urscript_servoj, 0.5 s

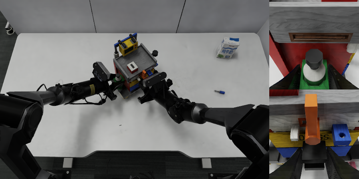R joints 41 106 -45 12 -28 -10, 365 -19 100, 70 50 -51, 57 -82 -1, 30. L joints -14 108 -44 59 -41 -24, 379 87 96, 50 -71 -50, -82 -58 -1, 32. Camera -14 16 840, 43 1 -90, 2 -100 0
servoj([0.7199, 1.8551, -0.7878, 0.2100, -0.4803, -0.1736]) # right
rq_move(179) # right
servoj([-0.2421, 1.8834, -0.7733, 1.0372, -0.7222, -0.4272]) # left
rq_move(174) # left

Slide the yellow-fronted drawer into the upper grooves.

servoj([0.7259, 1.8251, -0.7314, 0.2109, -0.5068, -0.1689]) # right
rq_move(255) # right
rq_move(255) # left
